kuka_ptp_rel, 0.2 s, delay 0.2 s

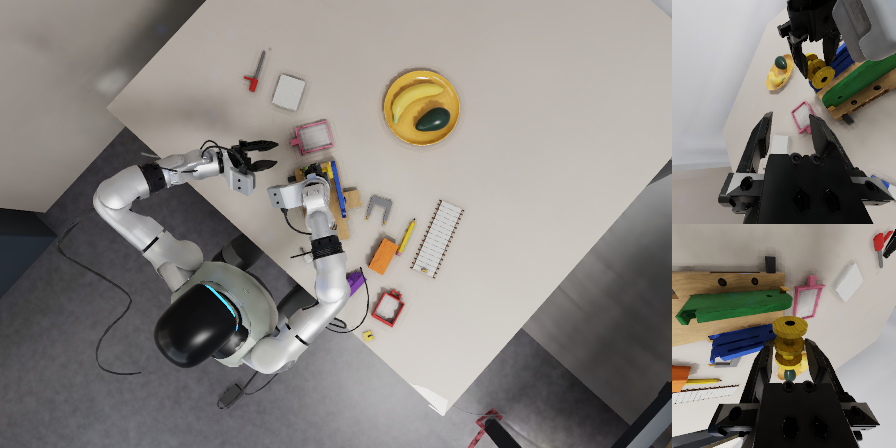R joints -92 -14 77 32 -3 1 62, 352 84 130, 30 31 -90, 43 80 42, 39. L joints -42 109 -67 -23 -39 -15 -1, 309 183 177, 79 -47 -39, -58 -37 -73, 46. Camera 266 -65 1327, 3 3 -100, 71 -70 0

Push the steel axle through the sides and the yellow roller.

R: PTP_REL {A1 -0.06, A2 -0.05, A3 0.00, A4 -0.16, A5 0.08, A6 0.02, A7 0.04}
R: GRIP(0.0)
L: PTP_REL {A1 0.75, A2 -2.46, A3 -0.85, A4 1.25, A5 -5.15, A6 1.75, A7 4.37}
L: GRIP(44.9)
